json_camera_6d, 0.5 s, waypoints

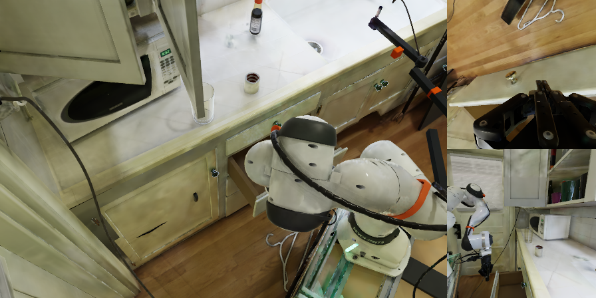R 245 162 1314, 28 19 94, -94 24 23, 0. Camera 1011, 0 -52 -85
{"arm": {"position": [0.245, 0.162, 1.314], "rotation": [0.178, 0.952, -0.248, -0.944, 0.236, 0.229], "gripper": 0.000}}

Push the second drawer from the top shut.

{"arm": {"position": [0.231, 0.165, 1.389], "rotation": [0.342, 0.899, -0.274, -0.885, 0.406, 0.228], "gripper": 0.000}}
